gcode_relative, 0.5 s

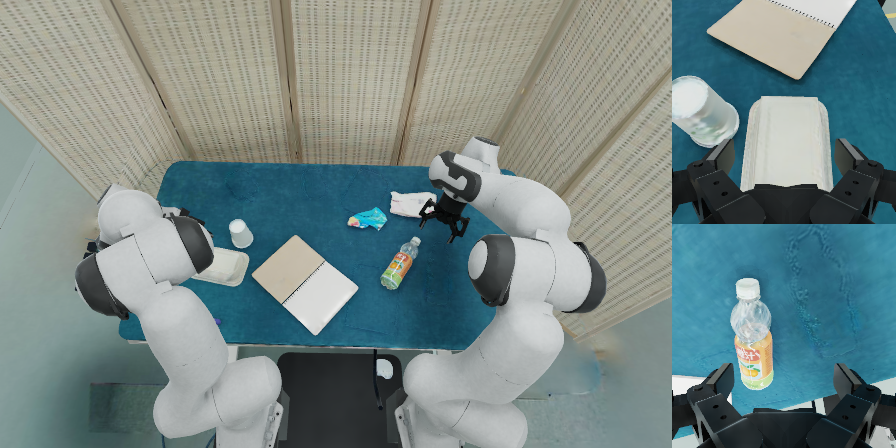R 500 -291 157, -37 24 -90, -52 -85 -1, 85. L 448 434 115, -8 -60 -79, -99 15 -1, 85. Camera -86 15 1228, 50 1 -87, 3 -100 1

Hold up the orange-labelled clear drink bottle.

T1 G91 G1 X-18.7 Y53.4 Z-44.4 A-0.3 B-0.2 C-0.1 S85.0
T2 G91 G1 X0.3 Y2.7 Z5.0 A-0.3 B0.0 C0.0 S85.0
